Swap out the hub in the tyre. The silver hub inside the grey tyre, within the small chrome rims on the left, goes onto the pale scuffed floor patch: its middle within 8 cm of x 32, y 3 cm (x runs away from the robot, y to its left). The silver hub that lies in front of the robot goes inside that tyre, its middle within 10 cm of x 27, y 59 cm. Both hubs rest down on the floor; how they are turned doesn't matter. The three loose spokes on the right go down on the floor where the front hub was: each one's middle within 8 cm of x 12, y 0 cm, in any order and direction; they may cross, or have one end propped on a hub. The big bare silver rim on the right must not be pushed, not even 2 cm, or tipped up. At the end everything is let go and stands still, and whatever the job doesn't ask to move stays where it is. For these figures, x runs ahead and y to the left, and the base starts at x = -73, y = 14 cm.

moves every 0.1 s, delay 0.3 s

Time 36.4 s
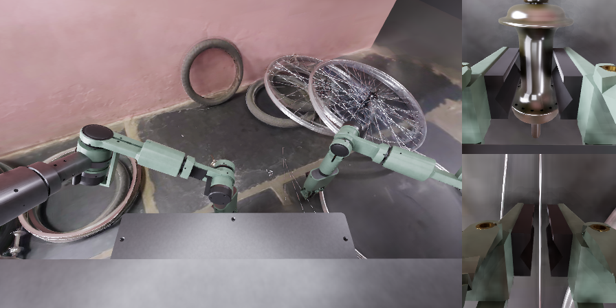C556 R576711341501600501594499533009e642612304 L493707310500599484554513583023e421595326 E500556

L500479501
L500494501
hold
Le500505498
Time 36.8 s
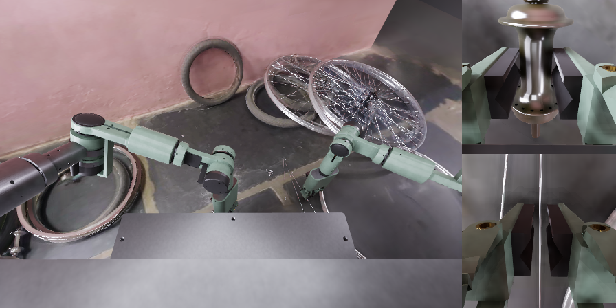C556 R576711341501600501594499533009e642613303 L493692311500599485555513583023e418590330 E500556

Le500505498
hold
hold
hold
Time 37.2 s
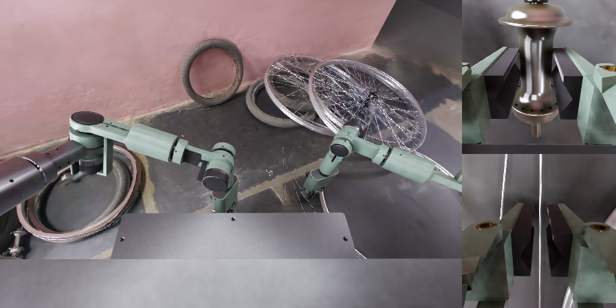C556 R576711341501600501594499533009e642613303 L493691311500599485554513583023e418590330 E500556

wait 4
R500502500
R500504500
R500504500500500501500
R500504500
R500504500
R500504500
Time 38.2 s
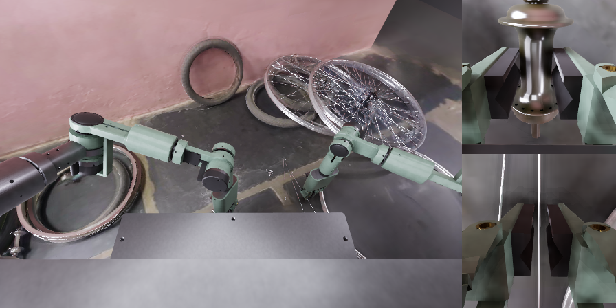C556 R576712341501600501594499533009e642614303 L493691311500599485554513583023e418590330 E500556

R500503500
R500502500
R500502500
R500502500
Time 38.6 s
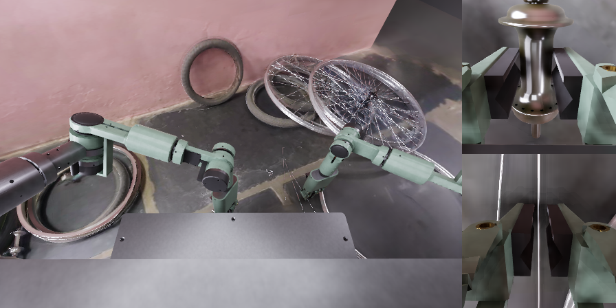C556 R576713341500600501594499533009e642614302 L493691311500599485554513583023e418590330 E500556

R500503500
R500503500
R500502500
R500502500
R500503500
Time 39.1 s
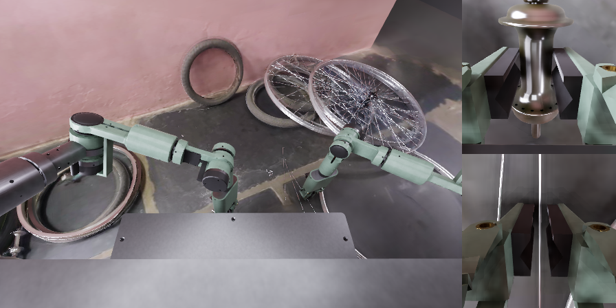C556 R576713341500600501594500533009e642614302 L493691311500599485554513583023e418590330 E500556

R500503500
R500503500
R500502500
R500502500
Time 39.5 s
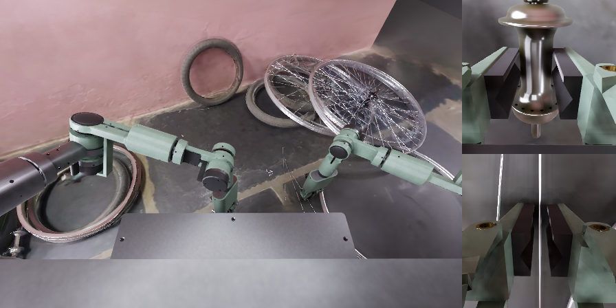C556 R576714341500600501594500533009e641614302 L493691311500599485554513583023e418590330 E500556

R499503500e497505496
R500503500e497505496
R500503499
R500502500
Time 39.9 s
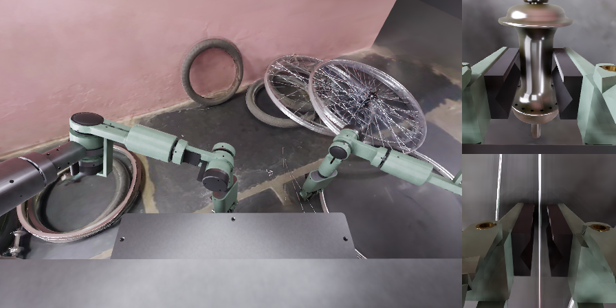C556 R576715341500600501594500533009e641615302 L493691311500599485554513583023e418590330 E500556

R500502500
R500500500
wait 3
R500502500
R500502500
R500502500500500500491
R500502500500500500491
hold
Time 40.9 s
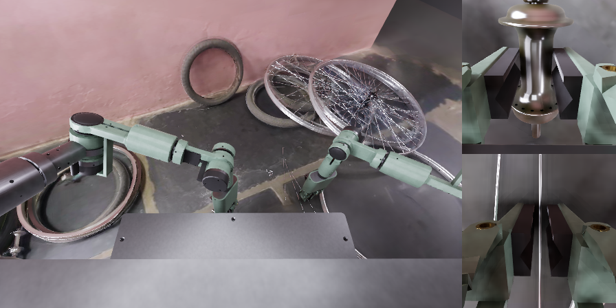C556 R576716341500600501594500533009e640616301 L493691311500599485554513583023e418590330 E500556

hold
R500496500
R500492500
R501487500
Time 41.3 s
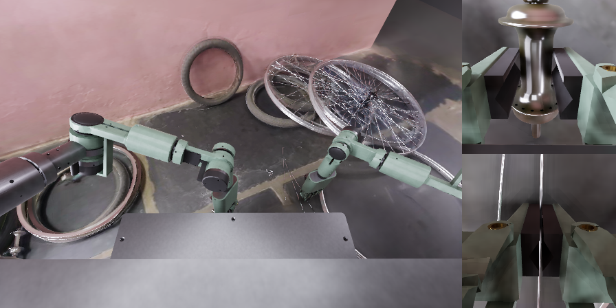C556 R576716341500600501594500533001e640616301 L493691311500599485554513583023e418590330 E500556

R501484501
R500490501
hold
hold
hold
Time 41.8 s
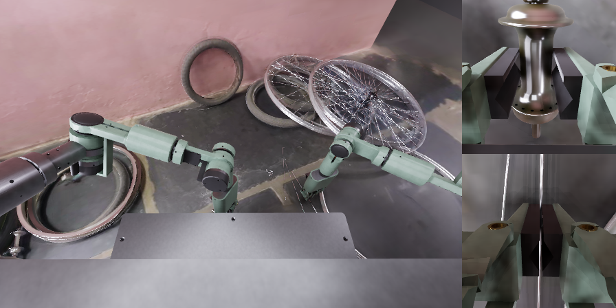C556 R576711340500600501594500534001e641615301 L493691311500599485554513583023e418590330 E500556

R489501499500503500499 L486499504
R478501498500506500499 L472497507
R460501496500509500499 L455496512501500500490
R448500496500512500499 L446494514e440507503
R437500495500514501499 L440494516502500499490e435508498
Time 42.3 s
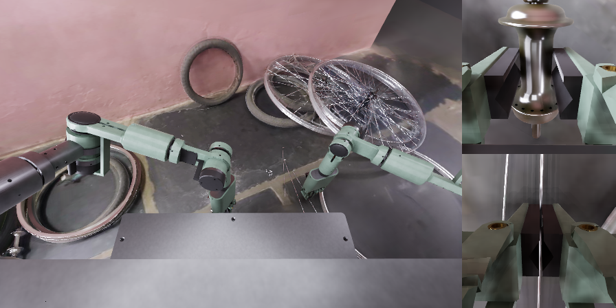C556 R574711340501600500595499530001e639615302 L490690312500599485555513583023e413590331 E500556

R432500494500515501499 L440494515
R430500493500516500499 L439494516
R429500494500516500499 L439494516501499500490
R429500493500515500499 L439495515502499499490e437495485
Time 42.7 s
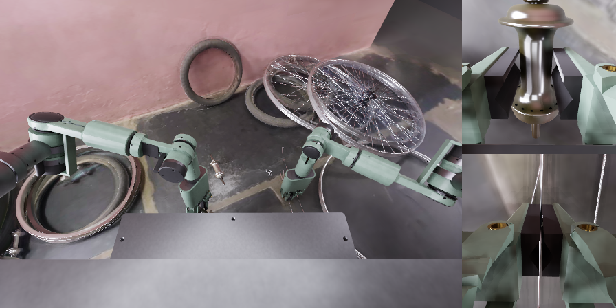C556 R552711339500600501599500510001e621620305 L467688318501599487555511583023e390591332 E500556

R429499493500516501499 L439496515e438494480
R432499493500515501499 L439497515
R435500494500514500499 L439497515501499500490
R446503495500512500499 L439498515502499499490
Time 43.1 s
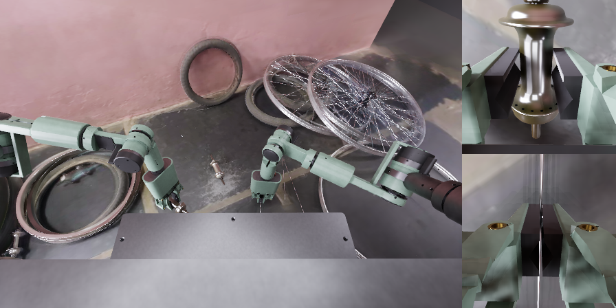C556 R523711337501600500599499485001e593622305 L442685325502599489555508583023e365587329 E500556

R456507495500510500499 L438498515
R470508496500506500499 L438499515501499500490
R480507498500504500499 L439500515501499499490
R490505499500502501514 L439500515
